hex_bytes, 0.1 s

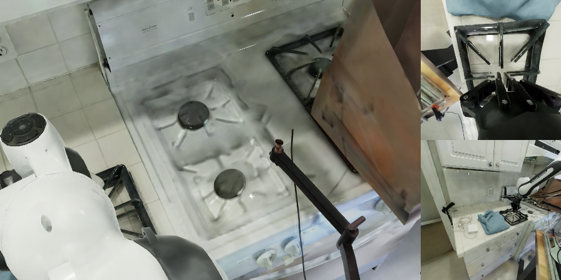R -273 930 420, 1 100 2, -37 -1 93, 8. Camera 1013, 0 83 55, 100 0 0

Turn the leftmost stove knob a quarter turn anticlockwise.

78F7A57FF7FA7EC7F6FFF
